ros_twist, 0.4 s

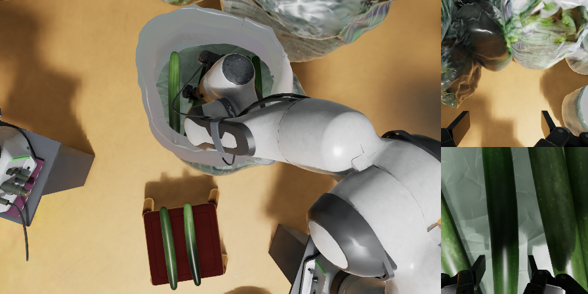R 328 46 411, -11 19 -97, 7 -98 -20, 57. L 350 536 888, 46 2 -89, 2 -100 -2, 88. Camera 169 -14 1431, 5 -4 -100, 35 -94 6

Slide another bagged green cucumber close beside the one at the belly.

right_twist: {linear: {x: 0.001, y: 0.002, z: -0.001}, angular: {x: -0.01, y: 0.00, z: 0.00}}
right_gripper: {position: 0.014}
left_twist: {linear: {x: 0.000, y: 0.000, z: 0.000}, angular: {x: 0.00, y: 0.00, z: 0.00}}
left_gripper: {position: 0.088}
